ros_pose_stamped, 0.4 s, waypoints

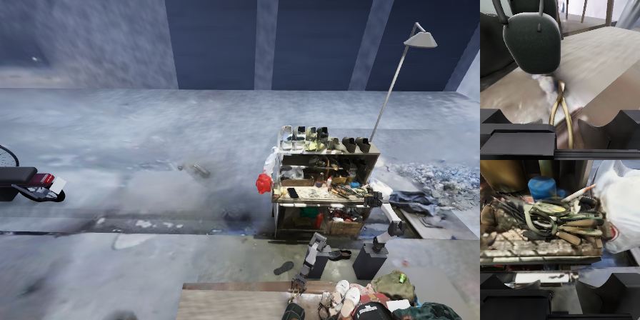R 328 -248 292, 73 0 -69, 0 -100 0, 73. L -344 508 11, -71 50 -50, 58 82 0, 74. Camera -1209 934 1946, 81 2 -59, 3 -100 0
right_pose: {position: {x: 0.3281, y: -0.2481, z: 0.2925}, orientation: {x: 0.918, y: -0.002, z: 0.396, w: 0.000}}
right_gripper: {position: 0.0725}
left_pose: {position: {x: -0.3439, y: 0.5082, z: 0.0112}, orientation: {x: -0.262, y: -0.826, z: -0.152, w: 0.476}}
left_gripper: {position: 0.0740}

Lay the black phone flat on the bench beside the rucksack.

right_pose: {position: {x: 0.3281, y: -0.2481, z: 0.2924}, orientation: {x: 0.919, y: -0.002, z: 0.395, w: 0.000}}
left_pose: {position: {x: -0.3420, y: 0.5108, z: 0.0572}, orientation: {x: -0.266, y: -0.824, z: -0.152, w: 0.477}}
